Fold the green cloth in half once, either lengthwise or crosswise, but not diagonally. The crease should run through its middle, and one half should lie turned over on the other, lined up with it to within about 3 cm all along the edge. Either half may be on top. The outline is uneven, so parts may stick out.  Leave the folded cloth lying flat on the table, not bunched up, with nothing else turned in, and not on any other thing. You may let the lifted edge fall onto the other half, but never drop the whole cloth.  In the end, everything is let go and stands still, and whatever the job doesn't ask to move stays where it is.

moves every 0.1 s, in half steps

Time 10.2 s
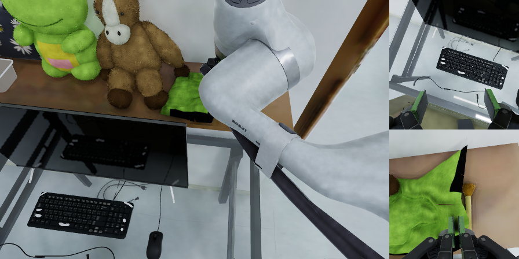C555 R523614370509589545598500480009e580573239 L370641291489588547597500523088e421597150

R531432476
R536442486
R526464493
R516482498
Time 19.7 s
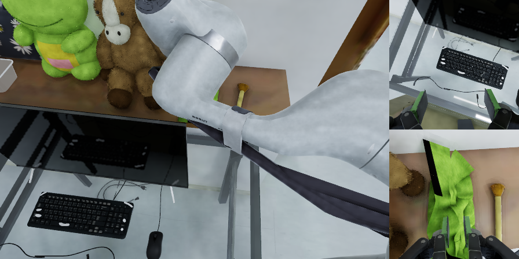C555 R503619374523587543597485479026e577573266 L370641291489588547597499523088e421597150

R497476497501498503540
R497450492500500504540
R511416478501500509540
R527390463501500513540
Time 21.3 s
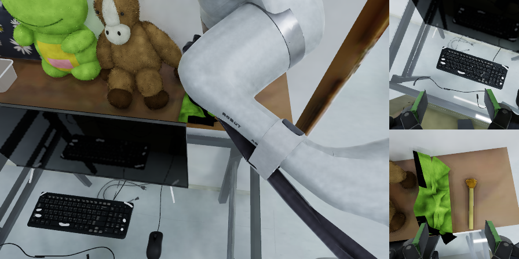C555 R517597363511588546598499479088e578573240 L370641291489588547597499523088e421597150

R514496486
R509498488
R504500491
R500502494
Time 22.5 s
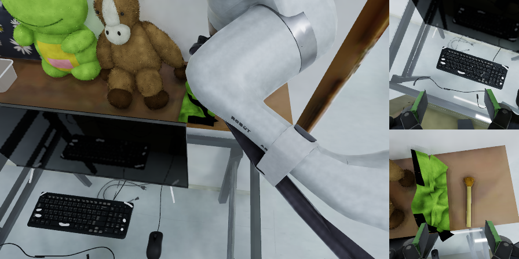C555 R519597361510588546598500479088e579573237 L370641291489588547597499523088e421597150

hold
hold
hold
hold
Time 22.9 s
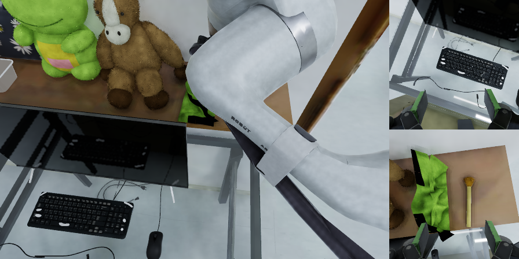C555 R519597361510588546598500479088e579573237 L370641291489588547597499523088e421597150

hold
hold
hold
hold
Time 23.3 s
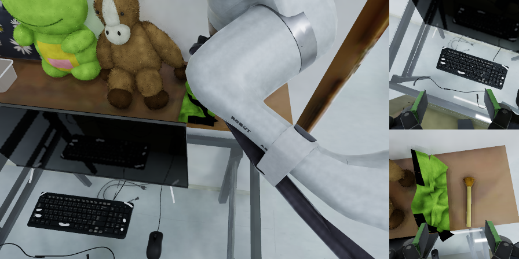C555 R519597361510588546598500479088e579573237 L370641291489588547597499523088e421597150

done
